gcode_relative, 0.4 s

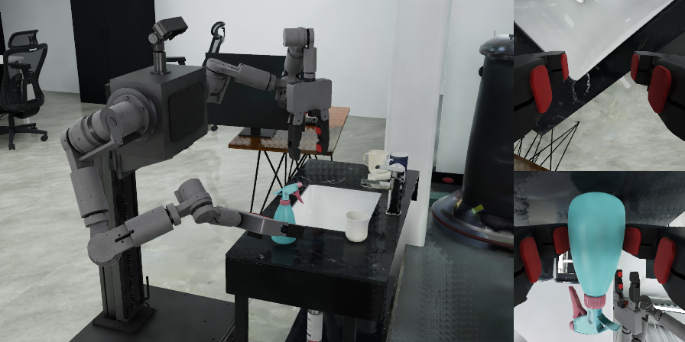R 430 -13 61, 22 87 -43, -97 25 0, 56. L 389 433 169, 1 -1 -100, -68 -73 0, 106. Camera 936 -1682 891, -32 88 -34, 94 34 0

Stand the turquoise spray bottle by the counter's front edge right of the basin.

T1 G91 G1 X-26.2 Y-4.1 Z-0.9 A-0.3 B0.1 C0.7 S45.0
